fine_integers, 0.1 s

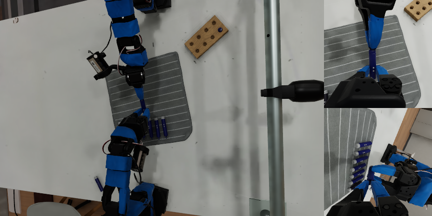R -6 -9 120, -1 88 -48, -36 44 82, 4. L -10 30 91, 0 -50 -86, -100 0 0, 11. Camera -263 -25 665, 34 7 -94, -94 -1 -34
-559,-911,11974,-4716,25139,14953,437,-1015,2968,9078,19208,-19243,5170,1145

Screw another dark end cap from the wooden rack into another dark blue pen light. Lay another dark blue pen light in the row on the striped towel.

-347,-752,12177,-2911,25998,15405,0,-1015,2953,9103,19205,-19240,5174,0
